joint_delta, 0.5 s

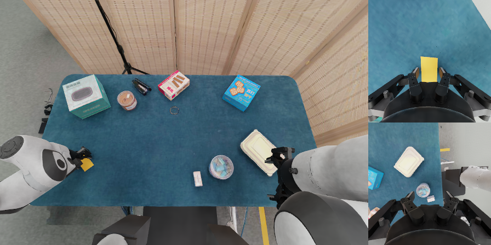R joints 0 -40 1 -153 1 113 46, 329 -247 310, -2 1 -100, -100 2 2, 85. L joints 23 16 9 -153 -12 168 128, 336 483 18, 0 0 -100, -78 63 0, 57. Camera 293 -1 767, 37 3 -93, 10 -99 1

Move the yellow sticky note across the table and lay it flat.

L471420543485561438455528
